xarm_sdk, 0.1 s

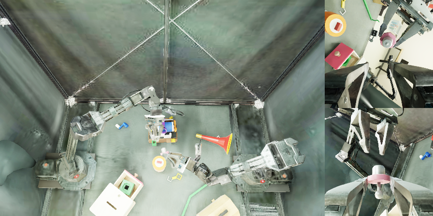R 32 -4 269, 50 87 -1, 41 -24 -88, 36. L 94 44 294, -86 -13 -49, -41 -40 82, 34. Camera -229 12 1245, 45 0 -89, 2 -100 1
right.set_servo_cartesian([32.3, -4.3, 269.0, -90.3, -28.4, -29.8])
right.set_gripper_position(597)
left.set_servo_cartesian([94.2, 43.6, 293.5, 120.6, 17.0, -71.9])
left.set_gripper_position(564)

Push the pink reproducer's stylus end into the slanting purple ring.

right.set_servo_cartesian([58.3, -3.3, 251.2, -94.7, -19.1, -30.6])
right.set_gripper_position(0)
left.set_servo_cartesian([86.0, 76.8, 289.6, 130.8, 11.7, -70.6])
